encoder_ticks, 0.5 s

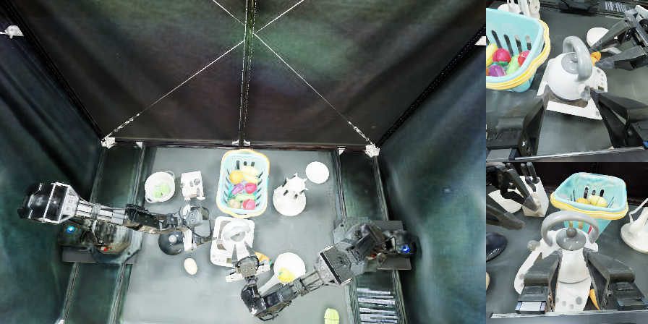R joints 29 37 -1 -68 92 127, -33 -7 118, 93 26 -27, 28 -96 4, 30. L joints -1 -16 59 -21 -14 11, 19 95 133, 7 -85 -53, -98 -14 10, 60. Camera -219 23 1235, 42 -3 -91, 2 -100 4
2378,2467,2042,1273,3092,3498,30,2033,1868,2724,1812,1890,2168,60

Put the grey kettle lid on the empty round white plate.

2367,2478,2022,1264,3113,3507,30,2033,1868,2724,1812,1890,2168,60
